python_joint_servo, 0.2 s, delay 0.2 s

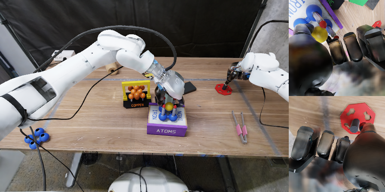R joints -19 -49 -42 -77 -35 -25 37, 670 -430 61, 0 1 -100, -84 55 1, 38, tips -24 -136 242, -22 -187 243, -3 -138 146, 20 -138 142, 36 -148 131. L joints 6 26 55 -89 51 -60 -34, 438 -71 141, 16 7 -98, 8 -100 -5, 35, tips -31 145 230, -32 190 231, -6 148 137, 11 154 131, 27 162 117. Camera 30 23 631, 68 1 -73, 1 -100 -1
right.servo_j([-0.340, -0.853, -0.736, -1.351, -0.618, -0.440, 0.644])
right.gripper.move(0.038)
right.move_thumb(-0.024, -0.136, 0.242)
right.move_index(-0.022, -0.187, 0.243)
right.move_middle(-0.003, -0.138, 0.146)
right.move_ring(0.020, -0.138, 0.142)
right.move_little(0.036, -0.148, 0.131)
left.servo_j([0.096, 0.453, 0.960, -1.549, 0.883, -1.054, -0.597])
left.gripper.move(0.035)
left.move_thumb(-0.031, 0.145, 0.230)
left.move_index(-0.032, 0.190, 0.231)
left.move_middle(-0.006, 0.148, 0.137)
left.move_ring(0.011, 0.154, 0.131)
left.move_little(0.027, 0.162, 0.117)

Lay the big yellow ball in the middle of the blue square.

right.gripper.move(0.041)
right.move_thumb(-0.024, -0.137, 0.241)
right.move_index(-0.022, -0.187, 0.242)
left.servo_j([0.120, 0.461, 0.961, -1.555, 0.953, -1.052, -0.536])
left.gripper.move(0.026)
left.move_ring(0.011, 0.154, 0.130)
